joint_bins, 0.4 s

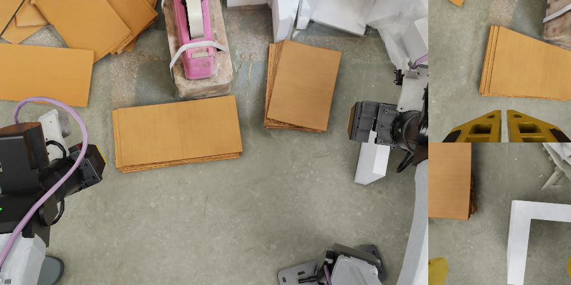R joints -34 70 68 -69 -4 -9, 220 -362 195, 32 -13 -94, -40 -92 -1, 94. L joints -8 77 57 -41 18 -21, 312 133 145, 41 -37 -83, 5 -90 43, 4. Camera 100 -26 953, 22 -6 -97, -27 -96 0

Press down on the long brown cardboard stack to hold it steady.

119 129 108 145 131 132 255 120 147 102 182 141 106 8
